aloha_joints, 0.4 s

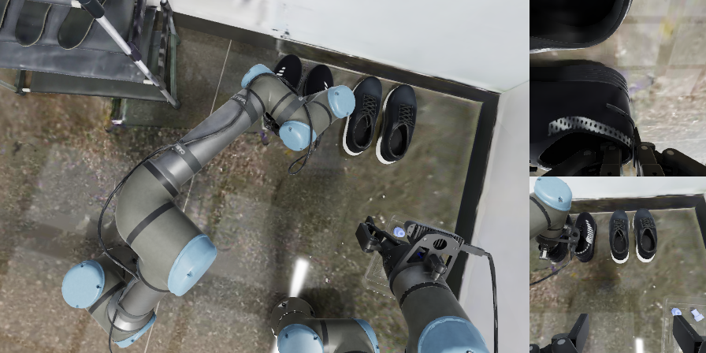R joints -74 -54 -110 -79 84 16, 368 -370 435, 48 0 -88, -2 -100 -2, 87. L joints -119 -138 -56 -97 116 56, 607 -57 109, -7 51 -86, -100 -3 7, 13. Camera 336 -112 1079, 9 3 -100, 27 -96 0
[-2.084, -2.405, -0.969, -1.691, 2.022, 0.973, 0.15, -1.284, -0.934, -1.924, -1.387, 1.458, 0.276, 1.00]

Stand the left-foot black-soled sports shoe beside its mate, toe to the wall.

[-2.082, -2.415, -0.979, -1.672, 2.022, 0.975, 0.00, -1.284, -0.934, -1.924, -1.387, 1.458, 0.276, 1.00]
